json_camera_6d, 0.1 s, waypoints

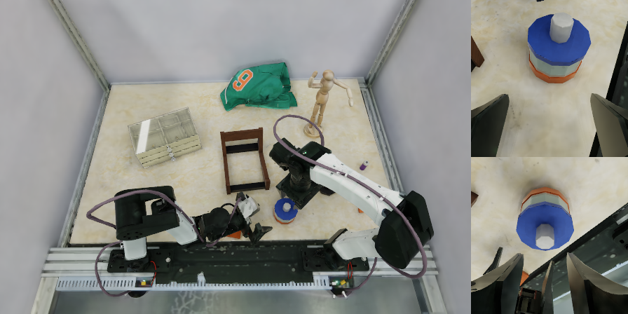R 173 133 886, 16 40 90, 67 63 -39, 46. L 89 192 928, 90 -26 36, 43 72 -54, 85. Camera 952, -3 -50 -87
{"right": {"position": [0.173, 0.133, 0.886], "rotation": [0.723, -0.669, 0.171, 0.673, 0.626, -0.394], "gripper": 0.046}, "left": {"position": [0.089, 0.192, 0.928], "rotation": [0.118, -0.637, -0.762, 0.429, 0.724, -0.540], "gripper": 0.085}}

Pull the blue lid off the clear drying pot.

{"right": {"position": [0.172, 0.133, 0.887], "rotation": [0.724, -0.668, 0.171, 0.671, 0.625, -0.399], "gripper": 0.045}, "left": {"position": [0.114, 0.193, 0.924], "rotation": [0.090, -0.549, -0.831, 0.462, 0.762, -0.453], "gripper": 0.085}}
